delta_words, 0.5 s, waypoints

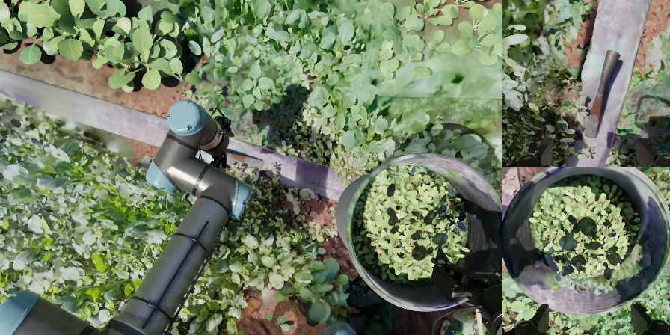R 361 699 -93, 2 87 49, -100 1 3, 88. L -96 1053 144, 21 97 -10, 10 8 99, 87. Camera 1225, -3 100 9, 100 3 0

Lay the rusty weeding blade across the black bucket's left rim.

L right 29 down 71 away 2 tipnear 2 cw 12 tipright 2
